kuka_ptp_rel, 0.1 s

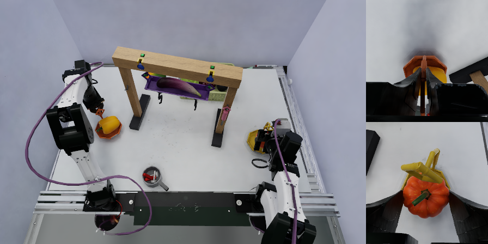R joints -20 42 14 -2 -17 -9, 256 -354 77, 88 -2 -48, -2 -100 -1, 81. L joints 13 114 97 -63 -5 -23, 383 400 93, 16 14 -98, 61 -80 -1, 11. Camera -172 21 944, 51 -1 -86, 0 -100 1

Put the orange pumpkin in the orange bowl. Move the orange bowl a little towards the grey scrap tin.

R: PTP_REL {A1 2.18, A2 -2.38, A3 -0.37, A4 -0.92, A5 0.27, A6 2.14}
R: GRIP(39.8)
L: PTP_REL {A1 0.03, A2 -0.47, A3 -0.67, A4 -0.33, A5 -0.31, A6 -2.41}
L: GRIP(0.0)
